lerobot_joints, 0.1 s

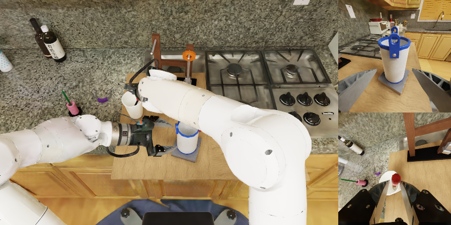R joints 54 -97 -51 -82 -154 10 -26, 562 138 184, 61 30 -73, 2 -93 -36, 26. L joints -54 -54 83 -112 -105 -28 -38, 405 22 130, 18 -89 -42, -98 -20 1, 84. Camera -3 -2 877, 57 4 -82, 3 -100 -3
{"right_j1.pos": 54.0, "right_j2.pos": -97.1, "right_j3.pos": -51.4, "right_j4.pos": -82.1, "right_j5.pos": -154.2, "right_j6.pos": 9.5, "right_j7.pos": -25.7, "right_grip.pos": 31, "left_j1.pos": -54.2, "left_j2.pos": -53.6, "left_j3.pos": 82.9, "left_j4.pos": -112.4, "left_j5.pos": -104.8, "left_j6.pos": -28.5, "left_j7.pos": -37.6, "left_grip.pos": 99}

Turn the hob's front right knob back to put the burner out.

{"right_j1.pos": 59.8, "right_j2.pos": -93.8, "right_j3.pos": -49.8, "right_j4.pos": -86.1, "right_j5.pos": -152.7, "right_j6.pos": 10.9, "right_j7.pos": -27.6, "right_grip.pos": 29, "left_j1.pos": -54.2, "left_j2.pos": -53.6, "left_j3.pos": 82.9, "left_j4.pos": -112.4, "left_j5.pos": -104.8, "left_j6.pos": -28.5, "left_j7.pos": -37.6, "left_grip.pos": 100}
